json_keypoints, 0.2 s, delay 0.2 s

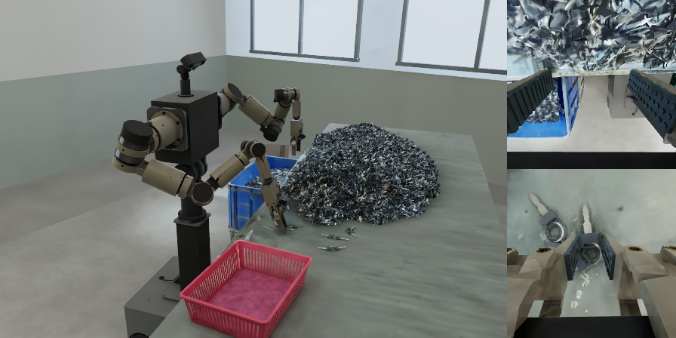R 523 -256 28, 31 4 -95, 1 -100 -4, 23. L 389 445 87, 3 -2 -100, -3 -100 2, 76. Camera 941 -1742 820, -32 88 -34, 94 34 0
{"right": {"points": [485.3, -260.2, 142.2, 522.6, -234.0, 29.2, 523.1, -277.1, 27.5]}, "left": {"points": [385.8, 447.3, 207.4, 388.3, 397.3, 88.3, 390.7, 492.9, 86.6]}}

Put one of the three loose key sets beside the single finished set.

{"right": {"points": [485.6, -260.8, 137.7, 522.7, -228.6, 24.7, 523.3, -283.9, 22.8]}}
